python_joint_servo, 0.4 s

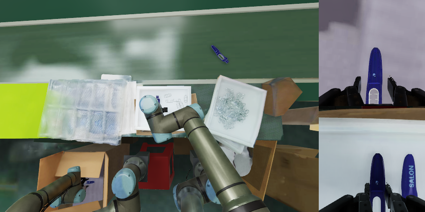R joints 113 -82 122 -130 -90 24, 372 78 81, 0 0 -100, 0 100 0, 28. L joints 188 -32 113 -171 -85 0, -224 716 -244, -9 -1 -100, -99 -14 9, 49. Camera 301 -10 894, 12 9 -99, 1 -100 -9
right.servo_j([1.975, -1.428, 2.123, -2.277, -1.578, 0.412])
right.gripper.move(0.028)
left.servo_j([3.280, -0.566, 1.980, -2.992, -1.492, 0.006])
left.gripper.move(0.049)

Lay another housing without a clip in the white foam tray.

right.servo_j([1.976, -1.458, 2.101, -2.222, -1.582, 0.413])
right.gripper.move(0.050)
left.servo_j([3.265, -0.756, 2.048, -2.869, -1.492, -0.008])
left.gripper.move(0.050)
